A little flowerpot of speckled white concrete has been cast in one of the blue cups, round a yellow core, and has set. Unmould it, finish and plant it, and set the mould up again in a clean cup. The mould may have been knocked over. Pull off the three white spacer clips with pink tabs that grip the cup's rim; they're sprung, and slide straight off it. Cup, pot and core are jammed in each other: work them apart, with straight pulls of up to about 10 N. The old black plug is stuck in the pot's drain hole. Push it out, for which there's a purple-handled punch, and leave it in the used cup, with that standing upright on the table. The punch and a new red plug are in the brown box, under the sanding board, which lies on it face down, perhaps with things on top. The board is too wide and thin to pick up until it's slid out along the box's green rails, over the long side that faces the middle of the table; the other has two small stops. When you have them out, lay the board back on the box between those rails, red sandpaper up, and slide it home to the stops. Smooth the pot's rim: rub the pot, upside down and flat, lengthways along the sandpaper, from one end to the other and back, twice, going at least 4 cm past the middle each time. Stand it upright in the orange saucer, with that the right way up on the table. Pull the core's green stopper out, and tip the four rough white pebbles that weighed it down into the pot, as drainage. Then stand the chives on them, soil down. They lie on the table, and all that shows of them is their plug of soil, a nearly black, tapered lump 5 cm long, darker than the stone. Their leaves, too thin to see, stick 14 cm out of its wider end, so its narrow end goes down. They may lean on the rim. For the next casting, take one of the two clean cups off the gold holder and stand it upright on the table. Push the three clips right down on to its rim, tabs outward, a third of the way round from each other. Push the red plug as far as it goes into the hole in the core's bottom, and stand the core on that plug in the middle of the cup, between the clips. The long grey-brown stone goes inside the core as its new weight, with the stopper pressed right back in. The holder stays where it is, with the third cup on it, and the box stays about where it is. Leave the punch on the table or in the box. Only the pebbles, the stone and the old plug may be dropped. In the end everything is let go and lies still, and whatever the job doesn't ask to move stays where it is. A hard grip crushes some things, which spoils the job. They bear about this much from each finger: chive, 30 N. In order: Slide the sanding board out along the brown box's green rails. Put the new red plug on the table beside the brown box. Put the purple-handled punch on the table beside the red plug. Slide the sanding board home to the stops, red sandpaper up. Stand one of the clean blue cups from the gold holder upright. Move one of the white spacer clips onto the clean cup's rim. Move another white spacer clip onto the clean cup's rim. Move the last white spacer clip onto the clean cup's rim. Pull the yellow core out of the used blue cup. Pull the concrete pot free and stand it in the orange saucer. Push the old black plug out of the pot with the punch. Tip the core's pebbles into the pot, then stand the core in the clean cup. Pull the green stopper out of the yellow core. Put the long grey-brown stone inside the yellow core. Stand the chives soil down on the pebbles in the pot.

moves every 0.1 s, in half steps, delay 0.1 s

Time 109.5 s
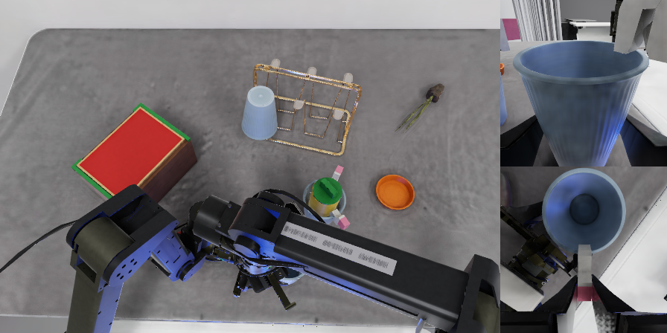C563 R496683290500600500546500411012 L512705296595514471471499404069

R498502498
R496504499
R496514499
R498522498
R498518498
R496514499
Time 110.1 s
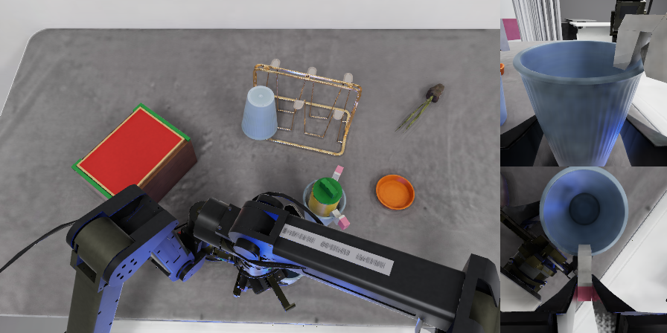C563 R496686289500600500546500411012 L512705296595514471471499404069

R496516499
R498518498
R498518500
R498520500
